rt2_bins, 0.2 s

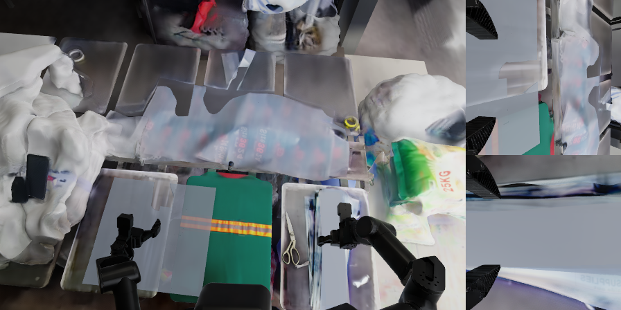R 352 -434 48, 5 -2 -100, -14 -99 1, 94. L 470 342 127, 77 -20 -60, -22 -97 3, 105. Camera 39 8 1425, 48 -2 -88, -3 -100 1

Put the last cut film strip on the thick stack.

0 126 124 121 129 128 128 53 128 128 128 128 128 128 0
